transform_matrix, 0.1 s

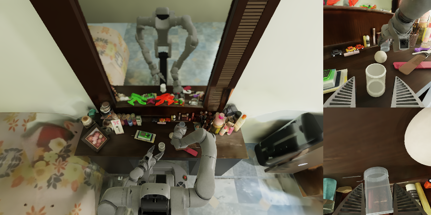R 653 -195 42, 70 -23 -68, 33 95 2, 64. L 405 19 84, 76 -48 -44, -53 -85 0, 84. Camera -91 -46 1468, 56 3 -83, 2 -100 -2
right matrix: -0.636 0.326 0.700 0.653 0.236 0.945 -0.225 -0.195 -0.735 0.022 -0.678 0.042; gripper: 0.064
left matrix: 0.373 -0.528 0.763 0.405 -0.229 -0.849 -0.476 0.019 0.899 0.003 -0.437 0.084; gripper: 0.084

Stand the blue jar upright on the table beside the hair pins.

right matrix: -0.637 0.329 0.698 0.652 0.245 0.944 -0.222 -0.193 -0.731 0.029 -0.681 0.041; gripper: 0.048
